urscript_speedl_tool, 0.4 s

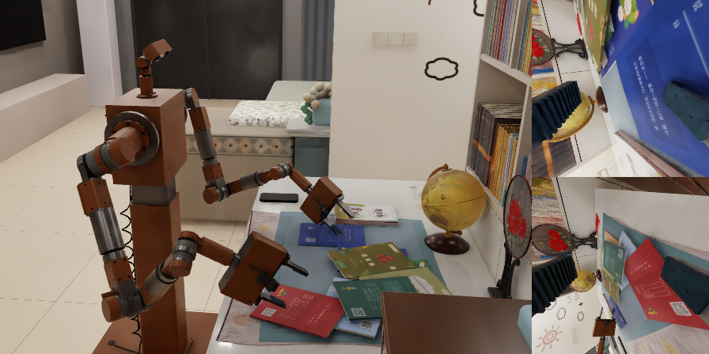R 62 716 1180, 82 54 19, -53 84 -12, 88. L 274 820 1776, 67 51 -54, -39 86 33, 87. Base. Head 0 52. Camera 877, 0 34 94, 100 0 0

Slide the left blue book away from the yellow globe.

speedl(in_tool([0.000, 0.000, 0.000, 0.00, 0.00, 0.00]), a=5) # right
rq_move(0) # right
speedl(in_tool([0.027, 0.022, -0.033, -0.01, 0.00, 0.00]), a=5) # left
rq_move(0) # left
set_base([0.000, 0.000, 0.000])
set_head([0.00, 0.00])
